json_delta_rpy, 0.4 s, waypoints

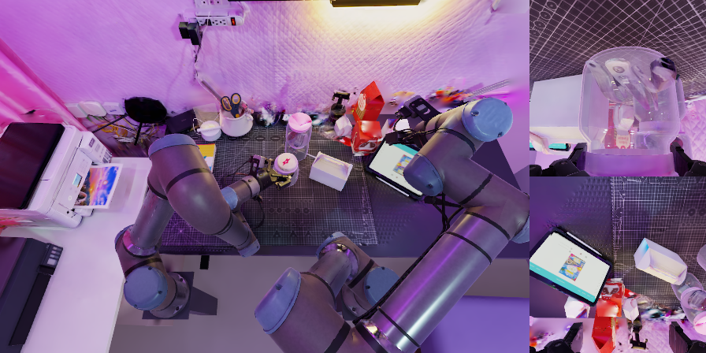R 371 -412 435, 48 -2 -87, 3 100 -1, 87. L 465 -82 139, 63 -70 -33, 74 67 0, 83. Camera -99 -26 1090, 48 2 -88, 1 -100 -2

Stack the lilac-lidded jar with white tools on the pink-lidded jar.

{"left": {"position": {"x": 43.7, "y": -19.7, "z": 177.0}, "rotation": {"roll": 0.1, "pitch": 0.0, "yaw": 0.1}, "grip": 0.85}}
